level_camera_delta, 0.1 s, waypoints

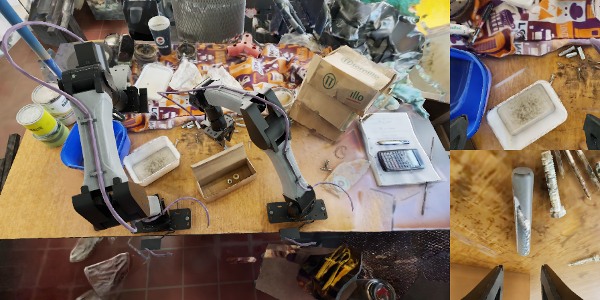R -2 819 452, 24 95 -22, 68 0 74, 28. L -280 581 440, -2 89 45, 100 -2 8, 90. Camera 874, 0 89 45, 100 0 0

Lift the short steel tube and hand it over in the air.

R502532499502501503499 L500500500
